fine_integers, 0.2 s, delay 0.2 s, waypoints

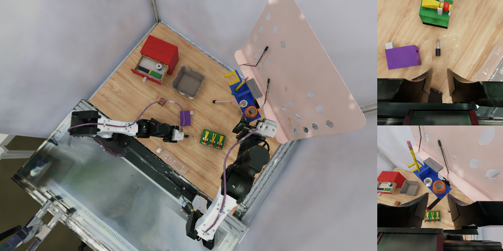R 410 -226 434, 93 28 -25, 29 -96 0, 53. L 216 -1 51, 39 -65 -65, -86 -50 -1, 39. Camera 170 -107 1087, 13 8 -99, 60 -80 1
41044,-22633,43401,-23188,-3423,-18030,5283,21644,-107,5108,21956,-12657,10116,3921

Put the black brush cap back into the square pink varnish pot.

41034,-22587,43388,-23169,-3278,-18043,5156,23197,-1818,6940,20445,-11795,11884,3976
